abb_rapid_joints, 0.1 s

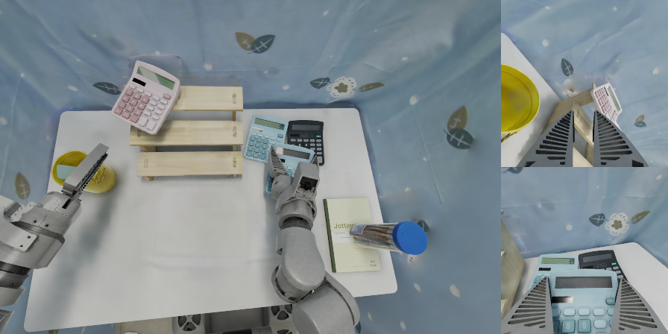R joints -61 4 -14 -115 14 -43 -39, 583 -183 95, 80 -23 -55, -28 -96 0, 117. L joints 56 -6 -40 -111 -53 66 -13, 579 291 176, 90 -34 -27, 6 -50 86, 34. Camera 393 -4 663, 27 -9 -96, -7 -99 8
T_ROB_R: MoveAbsJ [-61.4,4.3,-14.4,-114.6,13.8,-42.6,-38.6], vmax, fine, tool0;
T_ROB_R: g_MoveTo 116.8;
T_ROB_L: MoveAbsJ [56.2,-5.6,-39.6,-110.5,-53.1,65.5,-12.6], vmax, fine, tool0;
T_ROB_L: g_MoveTo 34.2;

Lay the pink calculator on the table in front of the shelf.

T_ROB_R: MoveAbsJ [-61.3,3.3,-14.7,-114.6,15.4,-42.7,-39.9], vmax, fine, tool0;
T_ROB_R: g_MoveTo 107.0;
T_ROB_L: MoveAbsJ [54.2,-3.0,-39.9,-101.4,-58.9,65.1,-15.6], vmax, fine, tool0;
T_ROB_L: g_MoveTo 34.9;
